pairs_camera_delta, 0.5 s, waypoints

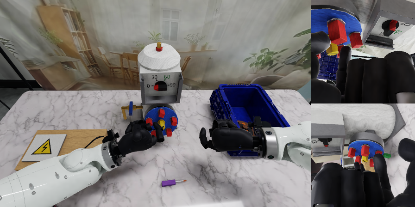R 184 93 524, -14 -1 99, 98 13 14, 29, tips -17 -137 198, -6 -169 192, -30 -138 95, -13 -136 83, 2 -128 80. L -18 82 553, 31 -29 91, 76 -50 -42, 25, tips -32 150 185, -22 173 181, -29 139 86, -18 136 76, 1 130 70. Camera 624, 0 -68 -73

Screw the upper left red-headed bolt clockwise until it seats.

R: position x=+0 y=+0 z=+0 grip=+4 thumb thumb_x=+0 thumb_y=+0 thumb_z=+0 index index_x=+0 index_y=+0 index_z=+0 little little_x=+0 little_y=+0 little_z=+0 | L: position x=-3 y=-8 z=+18 rotation rx=-0.2 ry=-0.5 rz=+1.0 grip=-7 thumb thumb_x=+1 thumb_y=+1 thumb_z=+0 index index_x=+1 index_y=-1 index_z=-1 little little_x=+0 little_y=+0 little_z=+0
